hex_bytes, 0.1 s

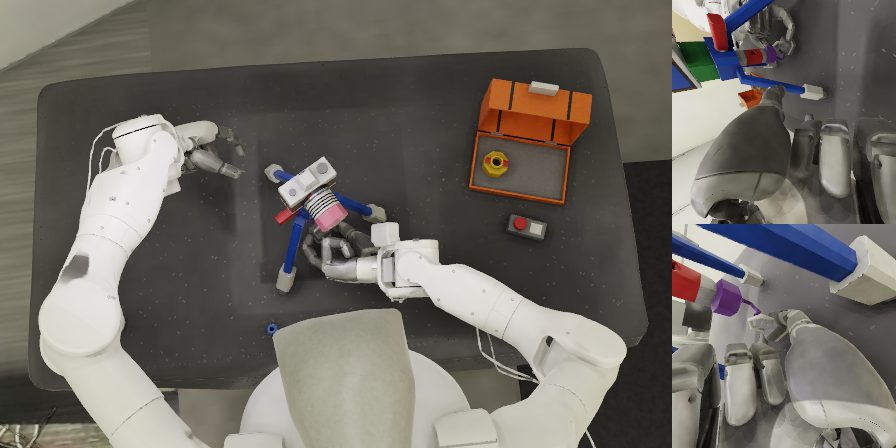R -29 1489 361, -52 26 81, 84 -1 54, 32, tips -48 -77 196, -46 -117 195, -23 -77 97, -4 -81 91, 15 -88 82. L -180 1392 459, 62 70 -35, -19 57 80, 58, tips -50 65 200, -49 135 199, -21 75 100, -1 76 94, 18 83 84. Camera 1538, 0 97 24, 100 0 0

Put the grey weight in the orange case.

800800800800800800CC08008008008008008008008008008008008008008008008008008008008008006A1800800800800800800800800800800800800800800800
